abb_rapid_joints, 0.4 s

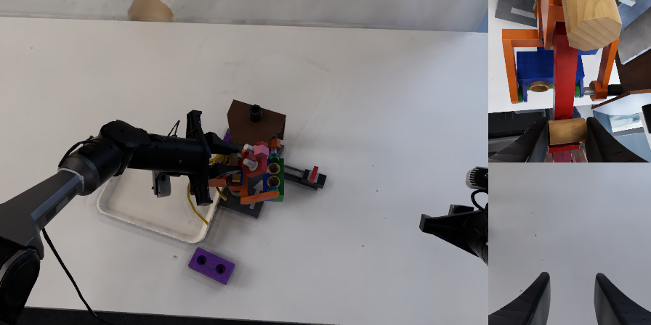R joints -10 49 -46 -1 55 0, 226 -318 247, 60 -8 -79, -11 -99 2, 32. L joints -20 98 -58 -72 43 -64, 340 43 154, 24 -74 -63, 97 20 15, 28. Camera -1 -14 873, 43 4 -90, 6 -100 -2
T_ROB_R: MoveAbsJ [-10.3,49.1,-45.5,-1.1,54.6,0.4], vmax, fine, tool0;
T_ROB_R: g_MoveTo 31.9;
T_ROB_L: MoveAbsJ [-20.2,98.3,-57.8,-71.9,43.5,-63.9], vmax, fine, tool0;
T_ROB_L: g_MoveTo 28.1;

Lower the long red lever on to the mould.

T_ROB_R: g_MoveTo 30.9;
T_ROB_L: MoveAbsJ [-24.8,100.1,-60.4,-66.0,38.1,-70.8], vmax, fine, tool0;
T_ROB_L: g_MoveTo 21.8;
